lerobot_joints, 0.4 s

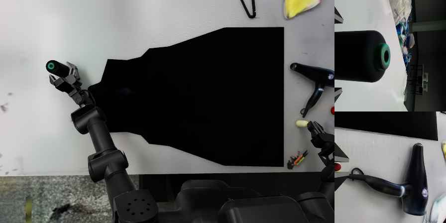R joints 39 -22 -48 -107 -20 36 36, 230 -599 91, 70 -6 -71, -8 -100 0, 15. L joints -16 21 17 -37 21 -20 7, 478 631 30, 75 62 -25, 64 -77 0, 90. Camera 287 202 968, 0 -9 -100, 2 -100 9
{"right_j1.pos": 39.0, "right_j2.pos": -22.0, "right_j3.pos": -48.4, "right_j4.pos": -107.0, "right_j5.pos": -19.9, "right_j6.pos": 36.2, "right_j7.pos": 36.2, "right_grip.pos": 14, "left_j1.pos": -16.2, "left_j2.pos": 21.4, "left_j3.pos": 17.1, "left_j4.pos": -37.1, "left_j5.pos": 20.5, "left_j6.pos": -19.7, "left_j7.pos": 6.6, "left_grip.pos": 84}

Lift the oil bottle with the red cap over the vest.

{"right_j1.pos": 40.5, "right_j2.pos": -22.1, "right_j3.pos": -51.1, "right_j4.pos": -112.3, "right_j5.pos": -21.5, "right_j6.pos": 40.9, "right_j7.pos": 36.4, "right_grip.pos": 0, "left_j1.pos": -5.0, "left_j2.pos": 19.8, "left_j3.pos": 18.1, "left_j4.pos": -57.6, "left_j5.pos": 22.5, "left_j6.pos": -10.8, "left_j7.pos": 11.3, "left_grip.pos": 84}
